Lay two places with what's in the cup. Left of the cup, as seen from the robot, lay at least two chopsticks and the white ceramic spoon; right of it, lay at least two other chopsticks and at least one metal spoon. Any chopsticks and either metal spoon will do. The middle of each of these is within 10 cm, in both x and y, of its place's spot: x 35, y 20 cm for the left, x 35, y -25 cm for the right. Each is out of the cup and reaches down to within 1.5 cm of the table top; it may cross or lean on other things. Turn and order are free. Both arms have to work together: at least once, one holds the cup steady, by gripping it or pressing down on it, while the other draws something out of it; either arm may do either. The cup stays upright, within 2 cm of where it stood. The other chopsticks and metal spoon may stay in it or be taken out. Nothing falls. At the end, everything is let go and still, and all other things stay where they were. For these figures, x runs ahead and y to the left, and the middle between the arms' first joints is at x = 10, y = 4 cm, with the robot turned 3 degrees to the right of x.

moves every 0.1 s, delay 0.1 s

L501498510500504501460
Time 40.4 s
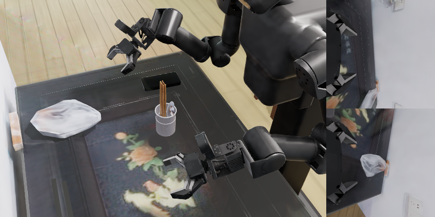C543 R449714537432559456444497583107e558711561 L498716405406529483482499598107e631709439

L502496520501508502460
L503495530501513503460e517491476
Re500498510 L504494535501517503460e519489468
Re500498512 L504498523500512501468
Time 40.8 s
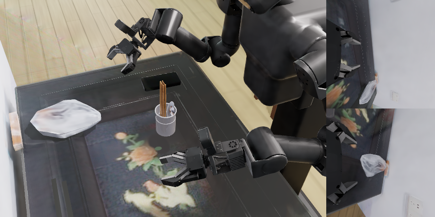C543 R449714537432559456444497583107e559711562 L499714414403525497496496600061e635708435

R512501501499499501478 L504497524501512502480
R523502498497498503477 L504494533501516504493e508492481
R519503499497498502483 L503498523500511502500e506493482
R523504500496498502500e532499511 L503499521500510501500
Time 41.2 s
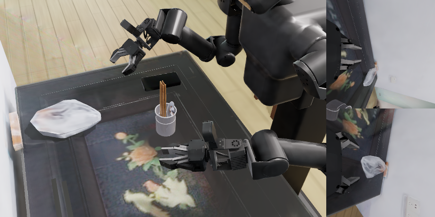C543 R454714537432556454442497582086e565711563 L500711425403521515515496599035e638705428

R531502498495496504500e545497512 L503495527502513503500
R534506502496497504500 L503496526501512503500
R535506500495497504500 L503497525501512502500
R537506499494497504500e552487508 L503495528501514503500
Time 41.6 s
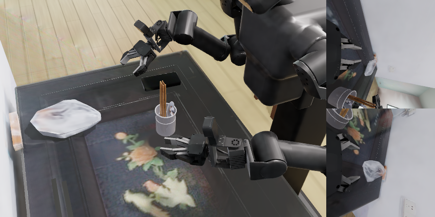C543 R465715536431549446438498578084e581710564 L501710436407517532531495595035e639704423

R534506500495497503500e547483518 L502495525501513503500
R534506502496497503500 L503496526501513502500
R536504500495496504500 L503494527501513503500
R534506500495497503500e541472522 L502494525501512503500
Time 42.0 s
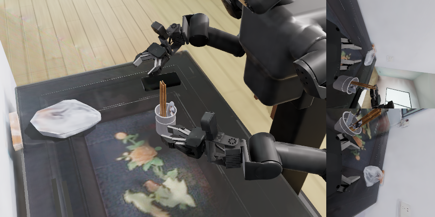C543 R479715534431539439433499574084e600704568 L503708447414513550549495587035e637703420

R534508499495497502500e537470522 L502495526501512503500
R536508496494496503500 L503494528501514503500
R534508496494497502500 L503495525501513503500
R533507493493498502500e525472514 L502494524501512503500
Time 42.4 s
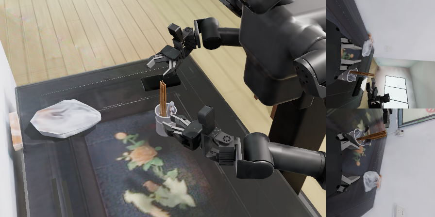C543 R493717533433530432428498570084e615693573 L504706458425508565565496576035e632704417

R533506490493497503500e521473516 L502495528501513503500
R532508491494497501500 L502494526501512503500
R529507489494498502500 L502494525501512503500
R526505487493498503500e507484514 L502494524501512504500
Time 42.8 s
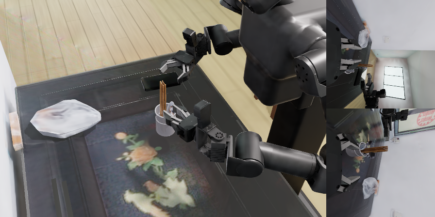C543 R506719529436521426424498565084e623684576 L506704469437505578578497563035e626705416

R523505489493498502500e502485521 L501495521501511503500
R517505494495499500500 L500497516501508502500
R511503495496501499500 L500496513501505502500
R508501496497501500500e496491519 L501497512500504501500
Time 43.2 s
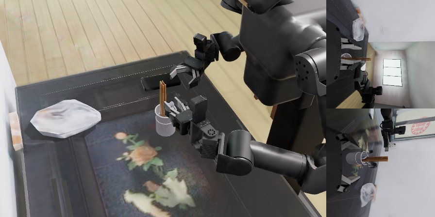C543 R515721524439514422421498562084e625680580 L507702476448501586586499552035e620706415

R507501497497501500500e493490526 L501497510500503501500
R507502498 L500498508
R504501499497502499500 L501499507500502500500
R502501500497502499500e491493521 L501499506
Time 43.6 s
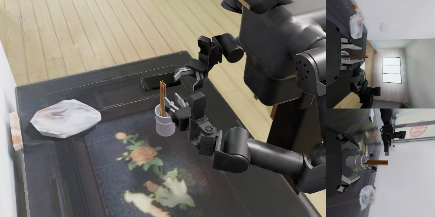C543 R519721521440512421420498560084e623677585 L507701480452501587587500548035e619707416

R501501501498502499500e487492528 L500498505500502501500
R504501500 L500498506
R503501500498502498500 L500499505500502501500
R500501502497502499500e489495518 L501499504
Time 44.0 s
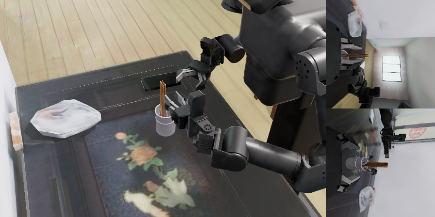C543 R521721520441511420420498560084e621676591 L507701482454500589589501546035e618707416

R497500503498503499500e488496518
R498501503
R497500504498502498500
R496500504498502498500
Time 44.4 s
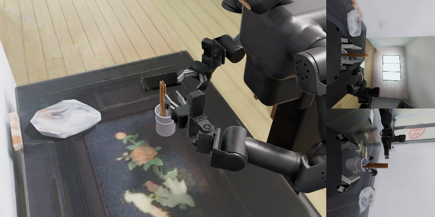C543 R522722519440510420420498560084e619675594 L507701483454500589589501546035e617707416

R495500504499503498500
R497500503
R499499501
hold
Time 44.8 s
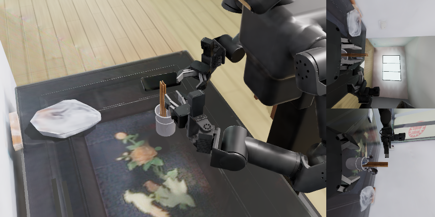C543 R521722520439510421421499561084e618674595 L507700483455500589589501545035e617707416

hold
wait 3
L494505511500500500492
L488510522500501500491
L486509528501501499494
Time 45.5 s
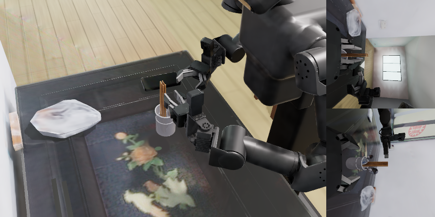C543 R521722520439510422421500562084e618674595 L506702486455500589589501545031e615708418

L485506529
L489503522
L493501514
L496501505e493499497
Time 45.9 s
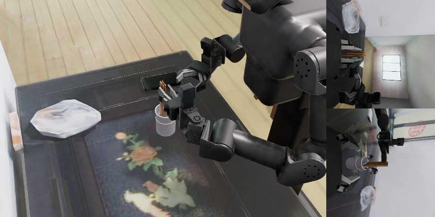C543 R521722520439510422421500562084e618674595 L502704495455500589589501545027e610710423

L499502502e496499495
L500503499499501500474
L500502499500501500474
L500501499500500500485
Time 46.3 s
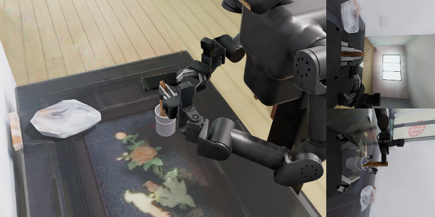C543 R521722520439510422421500562084e618674595 L501704497456500590590501544013e608710423

L500501499500500499491
L500501499500500500491
L500501499500500500491
L501485499
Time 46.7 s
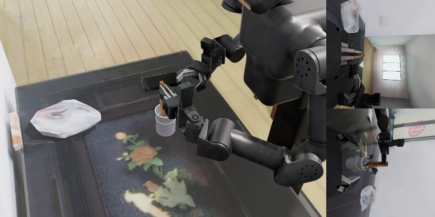C543 R521722520439510422421500562084e618674595 L500704496456500590590501544010e608710422

L501468498
L500450496
L501444496
L501441496
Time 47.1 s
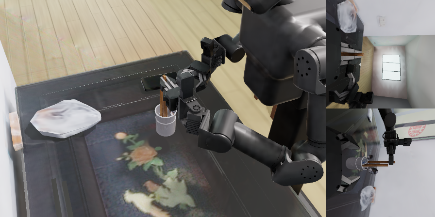C543 R521722520439510422421500562084e618674595 L501691496456501590590499544010e605709420

L501441496
L500462497e483495493
L499484499e493497494
hold
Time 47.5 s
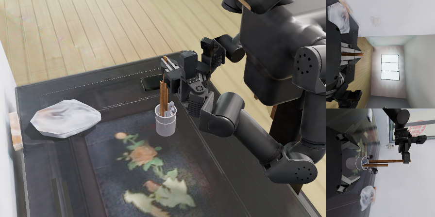C543 R521722520439510422421500562084e618674595 L502674495456500590590500544010e599708418

hold
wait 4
L498498488
L497497476
Re493498509 L497499466501497498491
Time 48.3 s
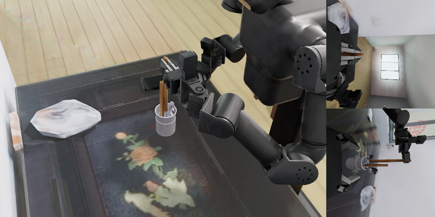C543 R521722520439510422421500562084e618674595 L501673492456500590590500544010e599707416

Re491498511 L499501463502494495491
L500503473502495495491
L504506474504493493491
L508510470506490490491
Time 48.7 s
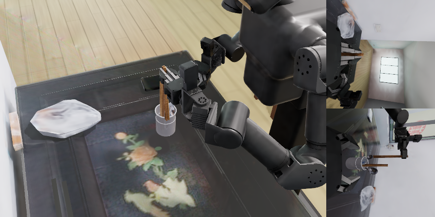C543 R521722520439510422421500562084e617674597 L501673480451499587587493549010e604707414

L507510476504492492491
Re493499508 L511514479504492491491
Re494499507 L515517476506490489491
L512515481505492491491
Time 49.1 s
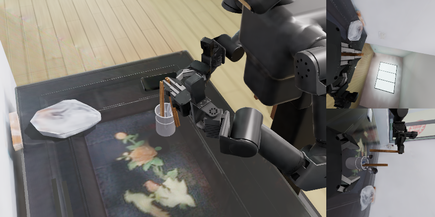C543 R521722520439510422421500562084e616673598 L504678469440501580578478559010e614707416

L513516481505491491491
L516518478506489489491
L514516483504492491491
L514516483505492491491
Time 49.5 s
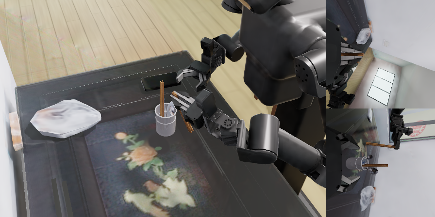C543 R521722520439510422421500562084e615673599 L510684461430504572566464566010e627707421

L517519478506490489491
L514517482505492491491e526493508
L514516482505491491491e526491507
L517520478505490489491
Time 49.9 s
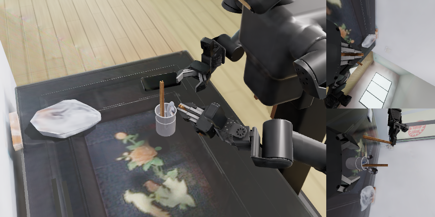C543 R521722520439510422421500562084e615673599 L515690454423508563552451570010e637705425

L514517483504492491491
L514517482505491491491
L517519478506490489491e524488509
L514516482504492491491e521487501
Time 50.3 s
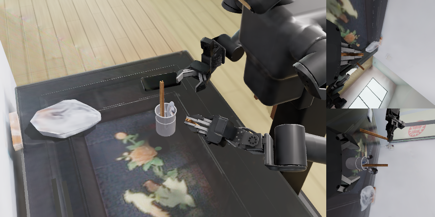C543 R521722520439510422421500562084e615673599 L521697446417515554536440571010e645702430

L514518481504492491491
L517520478506490489491
L514517482504492491491
L514517481504491491491e518486500
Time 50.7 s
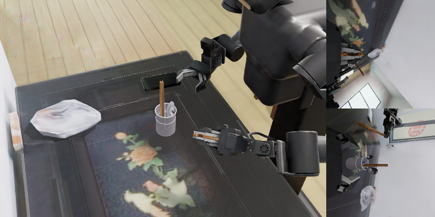C543 R521722520439510422421500562084e615673599 L526704438414523545518431570010e652698432

L517520478506489489491e521483498
L516519483504493491491
L515517482505492491491
L517520477506490489491
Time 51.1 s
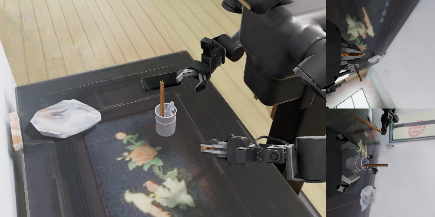C543 R521722520439510422421500562084e615673599 L532710431412531536501425566010e658693433

L515517482504492491491e513487497
R497494499499493500460 L515516482504492491491e514485494
R495489497498487500460 L518521480506491489491
R494490497500490502467 L514517482504492491491
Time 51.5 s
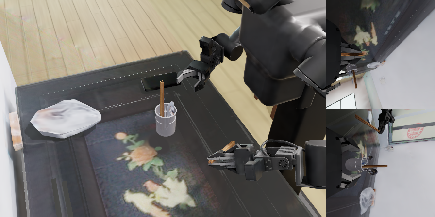C543 R521721520444510418418502557064e612673602 L538717423413541527482421559010e662689433

R493486496500488501486 L515516482504492491491
R491481494498484500495 L517519478506490489491e510487495
R490482495499487502500 L515517481505491491491e509487493
R491483495499487502500 L515517483504492491491
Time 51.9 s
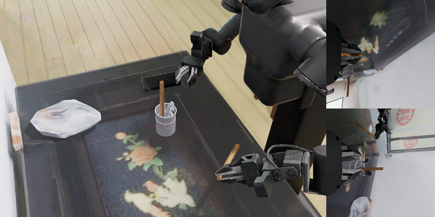C543 R518716519458508410409503542041e603673608 L543723415415550520466421550010e665687432

R491480494499484501500 L517521480506490489491
R491484496500488502500 L514517483504493492491
R490484495499487502500 L512519485504493492491
R489482493498483500500 L513525483506490489491
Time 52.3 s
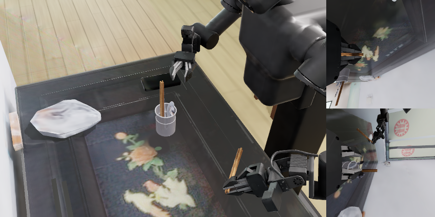C543 R515709517475506403403502525041e592673614 L548730409420559514450423540010e667684431

R488485495500487502500 L510520488505492492491
R486487494500487502500 L507521492505492491491
R483486492498482501500e456511498 L507528492506489488491e496504497
R476488490498480502500e446517491 L504528495506490490491e495505498
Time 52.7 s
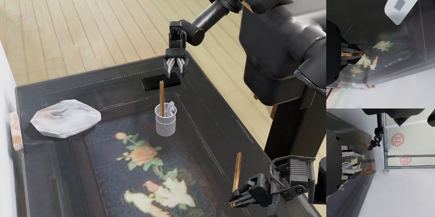C543 R511703514499504400400503501041e575674616 L553741402430571508433430524010e666685430

R472491488498481502500 L502525500505493493491
R472496488498480502500 L499521500502497497491
R472500487498480502500 L499519501
R473502487498482502500 L500514501
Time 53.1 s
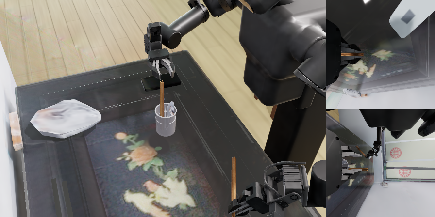C543 R502702511529501404404502471041e555682610 L554751401435576506425435515010e664687430

R476503488497484502500 L500511501
R485501492498491501500 L499505501500500500515
R492498495 L500501501500500500515
R499499499 L500500501500500500512e501498497
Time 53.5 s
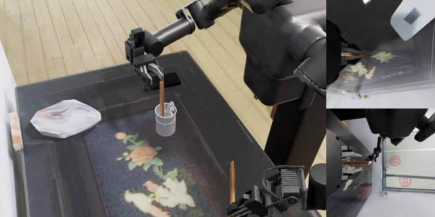C543 R495703508545499411411500455041e542689599 L554754401435576506425435515016e663688430

hold
hold
hold
hold
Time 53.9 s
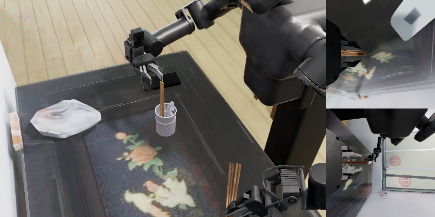C543 R494703508545499411411500455041e541689598 L554755401436576506425436515024e663688430

hold
hold
L503490499
L506480499
L507477498
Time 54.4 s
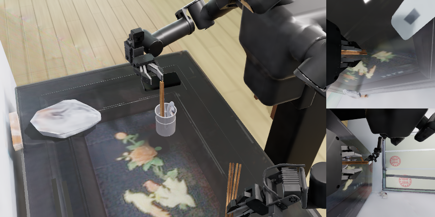C543 R495703508546499411411500454041e541689598 L555752402435576506425435515024e664687430

L506480499
L504484499
L503487499
L503490499
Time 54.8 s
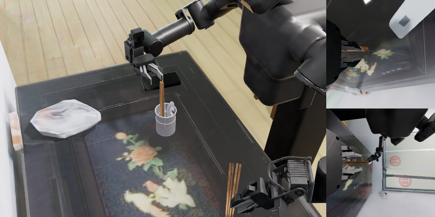C543 R495703508546499411411500454041e541689598 L556744402435576506425435515024e667684430

L503492499
L502493499
L501494499
L501494499
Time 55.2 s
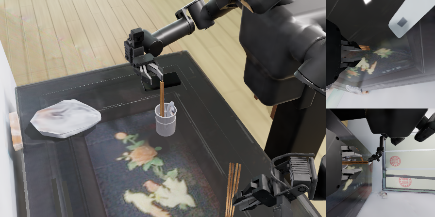C543 R495703508546499411411500454041e541689598 L557741401435576506425435515024e668682430

L502494499
L502494499
L501497499
hold
